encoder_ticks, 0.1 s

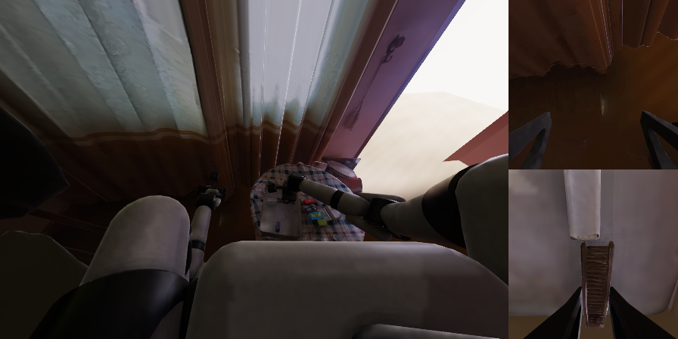R joints -24 22 -51 -80 -37 47 -63, 491 -119 43, -1 0 -100, 99 -15 -1, 26. L joints 17 16 2 -109 -4 42 -3, 529 283 78, 71 14 -69, -3 -97 -22, 89. Torso joints 508. Base. Camera 65 61 722, 70 0 -72, 0 -100 0
1777,2295,1472,1142,1629,2577,1336,26,2246,2227,2075,807,2000,2531,2019,89,508,0,0,2048

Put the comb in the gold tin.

1783,2285,1478,1164,1624,2566,1343,21,2246,2227,2075,807,2000,2531,2019,90,508,0,0,2048
